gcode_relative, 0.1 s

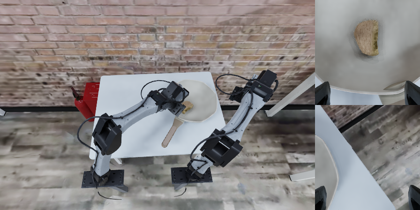R 288 -477 261, 40 -28 -87, -57 -82 0, 87. L 334 -169 161, 37 -45 -81, -77 -64 1, 77. Camera -127 -39 950, 51 -3 -86, -4 -100 1

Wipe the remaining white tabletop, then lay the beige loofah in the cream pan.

T1 G91 G1 X0.0 Y0.0 Z0.0 A0.0 B0.0 C0.0 S88.1
T2 G91 G1 X-1.6 Y1.5 Z1.3 A0.0 B0.0 C0.0 S77.8
